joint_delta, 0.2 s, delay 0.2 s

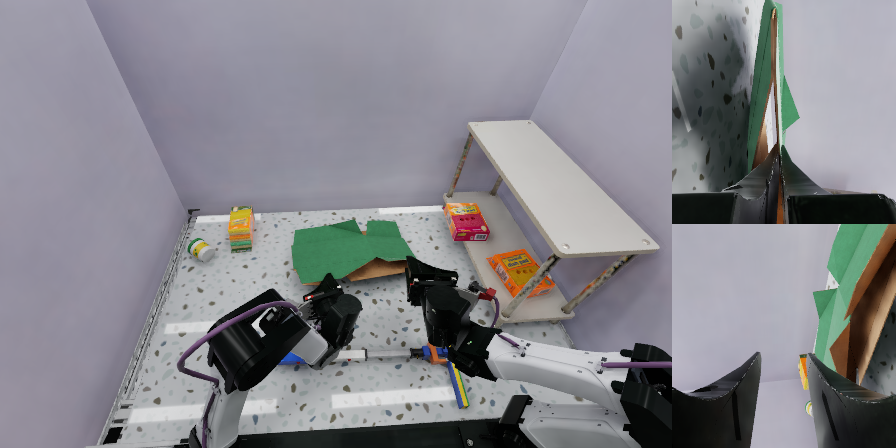R joints 44 71 26 32 50 97, 333 -137 202, 98 -12 -15, -15 -3 -99, 37. L joints -50 117 44 53 -66 -107, 387 64 90, 94 30 -15, 15 1 99, 3. Camera -89 68 812, 68 -4 -73, -6 -100 0

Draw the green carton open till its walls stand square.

R500500500500500500499 L500498500509501505497
